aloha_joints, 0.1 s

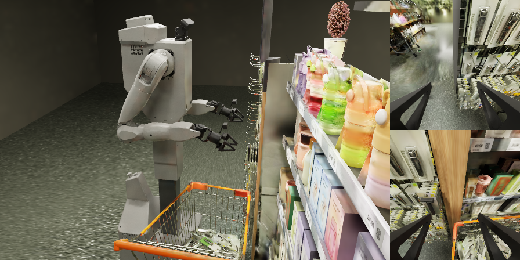R joints 30 -3 -3 126 -4 -26 0, 454 -252 1036, 94 -2 -33, -3 -100 -1, 89. L joints -31 4 3 -127 5 26 0, 449 245 1037, 94 -1 -33, -1 -100 1, 89. Torso joints -147. Base. Camera 623 -1990 1764, -21 92 -34, 98 22 0
[-0.537, 0.075, 0.048, -2.214, 0.092, 0.446, 0.006, 0.99, 0.519, -0.046, -0.058, 2.201, -0.074, -0.455, -0.005, 0.99, -0.147, 0.000, 0.000, 0.000]

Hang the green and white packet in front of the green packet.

[-0.537, 0.075, 0.048, -2.214, 0.092, 0.446, 0.006, 0.99, 0.520, -0.046, -0.058, 2.201, -0.074, -0.455, -0.005, 0.99, -0.147, 0.006, 0.004, 0.001]
